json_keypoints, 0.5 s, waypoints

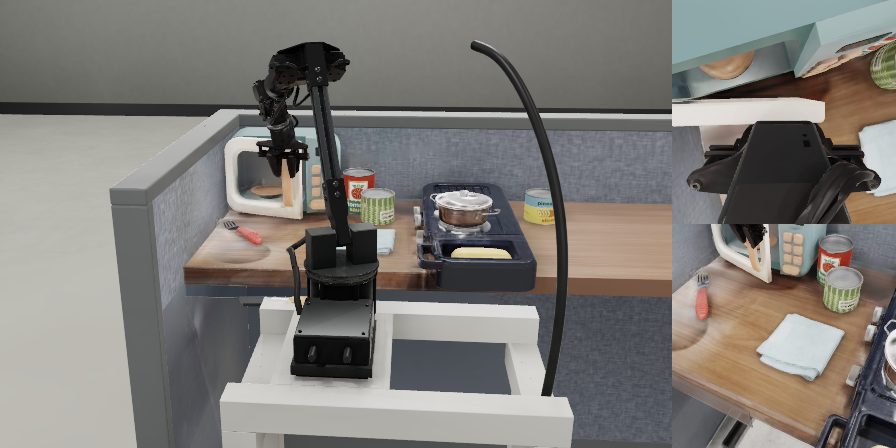R 424 137 102, 29 -8 -95, -26 -97 1, 19. Camera -938 -78 473, 94 9 -33, 9 -100 -1
{"arm": {"points": [389.0, 147.4, 216.7, 428.6, 156.2, 102.1, 418.6, 118.5, 102.4]}}

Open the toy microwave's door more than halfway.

{"arm": {"points": [343.7, 208.1, 216.7, 380.1, 193.8, 102.1, 356.6, 170.1, 102.4]}}
